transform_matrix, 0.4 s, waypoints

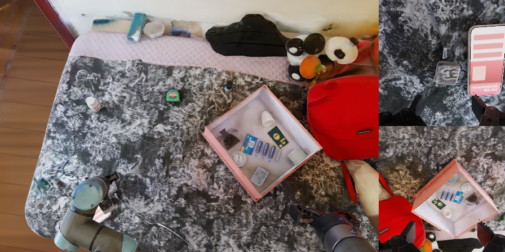R 370 -314 420, 46 0 -89, 1 100 1, 88. L 375 342 107, 19 17 -97, -66 75 0, 72. Camera 300 6 1214, 29 4 -96, 13 -99 0
right matrix: -0.886 0.008 0.464 0.370 0.010 1.000 0.002 -0.314 -0.464 0.006 -0.886 0.420; gripper: 0.088
left matrix: -0.728 -0.657 0.195 0.375 -0.634 0.754 0.172 0.342 -0.260 0.002 -0.966 0.107; gripper: 0.072

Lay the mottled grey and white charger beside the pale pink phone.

left matrix: -0.728 -0.657 0.194 0.389 -0.634 0.754 0.172 0.344 -0.260 0.002 -0.966 0.162; gripper: 0.088
